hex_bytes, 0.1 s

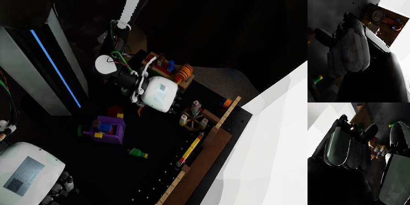R -199 449 65, 24 91 34, -82 0 58, 23, tips 38 96 70, 40 48 74, 24 75 5, 40 72 -8, 55 71 -20. L 17 631 333, -1 100 -3, 94 0 -35, 14, tips 19 -92 79, 18 -51 80, 14 -73 18, 31 -74 7, 48 -74 -3. Camera 665, 0 88 48, 100 0 0

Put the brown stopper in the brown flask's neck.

800800800800800800B428008008008008008008008008008008008008008008008417EF79C7BA87B86AFFF800800800800800800800800800800800800800800800
